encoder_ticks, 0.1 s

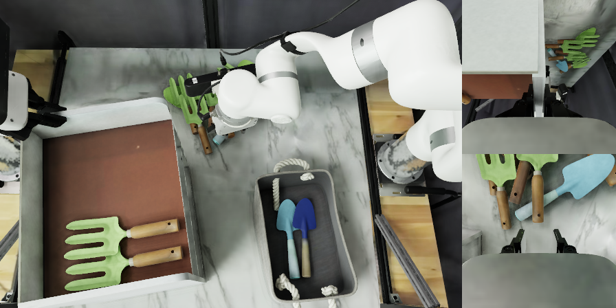R joints -4 7 -49 -13 40 77, 57 -73 116, 15 4 -99, 30 -95 0, 38. L joints -27 -69 -30 25 69 -40, -40 244 395, 11 -63 -77, 98 18 0, 11. Camera -333 -72 1007, 34 0 -94, 1 -100 0
2002,2124,1489,1904,2505,2919,38,1746,1261,1710,2333,2835,1591,11

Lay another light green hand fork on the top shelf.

1993,2134,1482,1902,2498,2911,38,1746,1261,1710,2333,2835,1591,0
